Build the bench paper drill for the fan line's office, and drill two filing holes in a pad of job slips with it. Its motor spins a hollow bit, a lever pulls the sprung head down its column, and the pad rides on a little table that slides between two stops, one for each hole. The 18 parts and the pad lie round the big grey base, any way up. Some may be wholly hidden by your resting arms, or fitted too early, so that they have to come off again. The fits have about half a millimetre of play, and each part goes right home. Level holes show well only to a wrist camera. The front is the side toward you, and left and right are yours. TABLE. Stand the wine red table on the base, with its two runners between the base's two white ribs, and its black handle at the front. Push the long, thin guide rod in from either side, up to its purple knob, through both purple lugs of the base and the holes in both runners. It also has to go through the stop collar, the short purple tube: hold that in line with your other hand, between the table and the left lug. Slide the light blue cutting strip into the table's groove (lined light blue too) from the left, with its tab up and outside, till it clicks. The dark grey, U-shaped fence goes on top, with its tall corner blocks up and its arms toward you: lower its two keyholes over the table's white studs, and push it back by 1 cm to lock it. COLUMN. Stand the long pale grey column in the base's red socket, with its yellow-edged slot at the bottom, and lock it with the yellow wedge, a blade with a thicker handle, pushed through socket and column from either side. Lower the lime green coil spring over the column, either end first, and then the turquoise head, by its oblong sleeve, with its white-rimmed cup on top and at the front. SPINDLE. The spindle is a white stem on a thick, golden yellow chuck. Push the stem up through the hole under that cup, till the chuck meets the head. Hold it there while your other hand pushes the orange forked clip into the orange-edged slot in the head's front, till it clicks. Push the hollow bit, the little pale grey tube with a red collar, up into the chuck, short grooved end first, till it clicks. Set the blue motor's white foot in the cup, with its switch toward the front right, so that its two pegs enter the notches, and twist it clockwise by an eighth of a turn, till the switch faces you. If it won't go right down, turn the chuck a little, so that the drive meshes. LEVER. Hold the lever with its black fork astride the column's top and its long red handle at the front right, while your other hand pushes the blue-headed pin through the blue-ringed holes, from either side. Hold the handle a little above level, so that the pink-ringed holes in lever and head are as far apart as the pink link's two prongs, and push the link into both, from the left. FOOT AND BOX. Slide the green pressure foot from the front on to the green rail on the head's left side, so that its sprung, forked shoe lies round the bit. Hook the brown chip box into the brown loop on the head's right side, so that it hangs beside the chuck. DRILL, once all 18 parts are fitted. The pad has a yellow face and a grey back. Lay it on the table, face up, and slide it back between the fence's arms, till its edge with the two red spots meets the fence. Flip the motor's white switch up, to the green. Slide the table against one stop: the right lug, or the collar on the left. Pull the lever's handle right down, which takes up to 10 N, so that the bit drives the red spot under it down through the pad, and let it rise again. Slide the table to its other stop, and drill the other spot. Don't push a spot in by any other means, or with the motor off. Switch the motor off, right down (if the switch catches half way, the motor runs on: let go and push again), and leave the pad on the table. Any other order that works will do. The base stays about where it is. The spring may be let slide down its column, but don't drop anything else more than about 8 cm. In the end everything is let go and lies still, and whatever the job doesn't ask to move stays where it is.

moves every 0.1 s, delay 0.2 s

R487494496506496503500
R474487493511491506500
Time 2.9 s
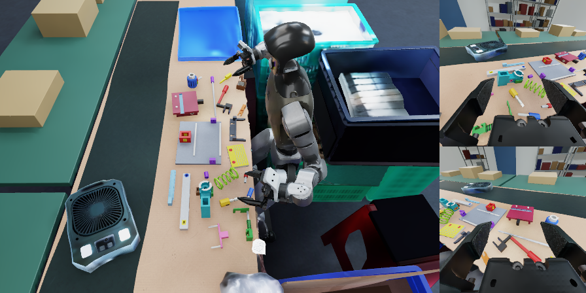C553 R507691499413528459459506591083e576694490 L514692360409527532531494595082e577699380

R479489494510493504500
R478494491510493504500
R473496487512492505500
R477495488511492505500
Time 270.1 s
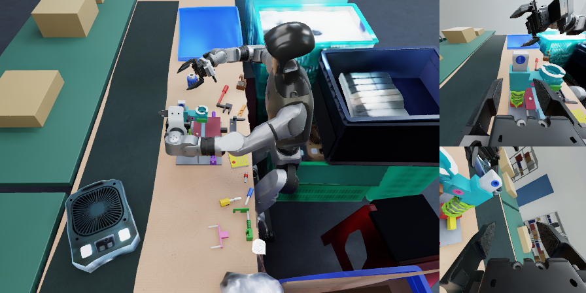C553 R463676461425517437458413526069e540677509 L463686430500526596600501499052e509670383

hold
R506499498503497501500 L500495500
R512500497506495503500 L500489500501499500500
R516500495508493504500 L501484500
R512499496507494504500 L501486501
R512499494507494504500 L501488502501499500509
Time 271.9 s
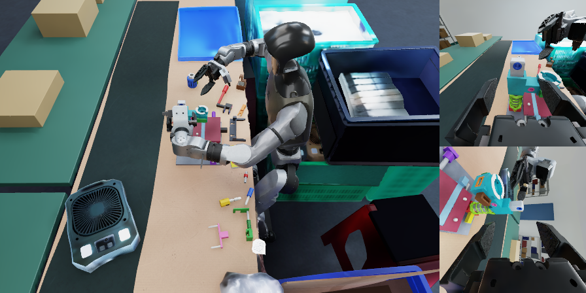C553 R479679453442530424472405484069e544671511 L464682430492520598600502508069e514673375

R513510496509493502494 L499498500
R515512495510492502500
R513510496508493502500
R512510497508493502500
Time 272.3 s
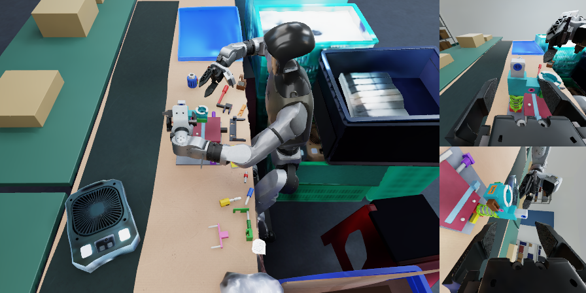C553 R482681452447534423477406474064e545670512 L464682430491519598600502509069e514673375

R513511498509493501500
R514512498510492502500
R513511498509493501500
R512512499509493501494
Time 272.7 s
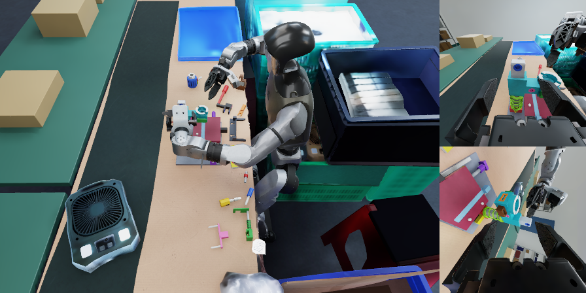C553 R487685450453542422483409461064e545669512 L464681430491519598600503509069e514673375

R513513500509493501494e502501500
R514514500509493501500e502501500
R513513500508494501500
R513512501509493501500
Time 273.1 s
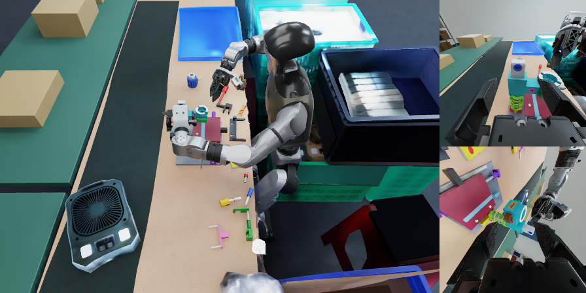C553 R492688450459549423490413451059e545668512 L464681430491519598600503509069e514673375

R513513502509493500500
R514514502510492500500
R513514502509493500500
R513515503509493500493
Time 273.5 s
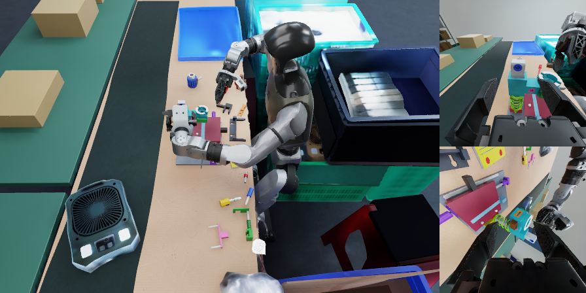C553 R496692450465555425497419442059e546667512 L464681430491519598600503509069e514673375

R513515504509493500493
R514516505510493499500
R514515504509494499500
R514515505509494499500
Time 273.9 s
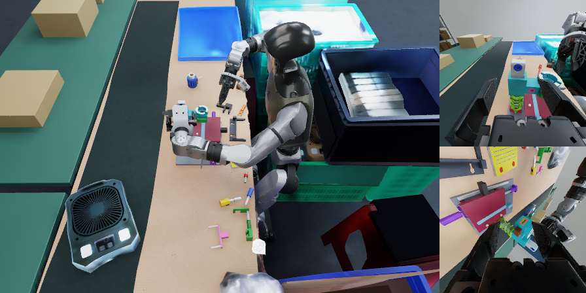C553 R500695450470563428504425433052e546666513 L464682430491519598600503509069e514673375

R514515506509493499500
R513514507510493499500
R513514507509493499500
R513514508509493499494
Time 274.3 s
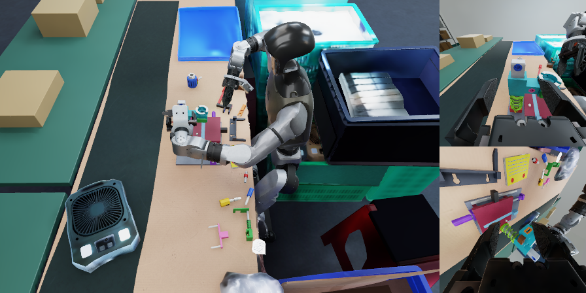C553 R504700452475570433510433427052e546665513 L464682430491519598600503509069e514673375

R513515509509493499494
R513515509510493498500
R513514509509494498500
R513514510509494498500
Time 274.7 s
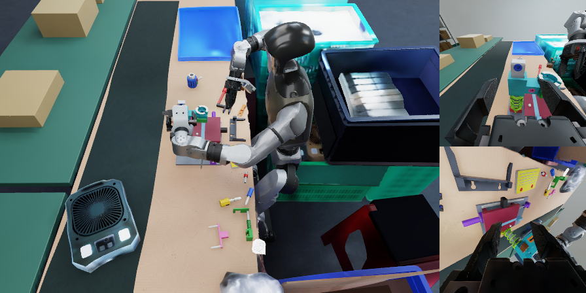C553 R507703454480576439518441421047e546664513 L464682430491519598600503509069e514673375

R513514511509493499500
R512513511510493499500
R512513511510493499500
R512513512510494498493
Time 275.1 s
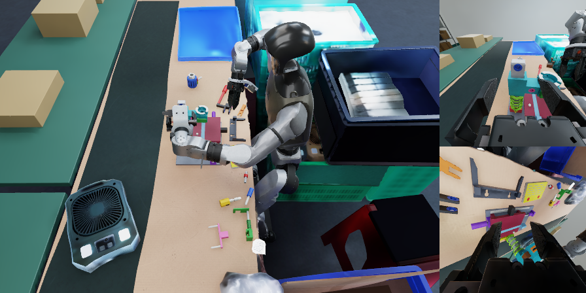C553 R511707457485582445525450417047e546663513 L464682430491519598600503509069e514673375

R512513513510494498493
R512512514510493498500
R512512513509493498500
R512512514509494498500
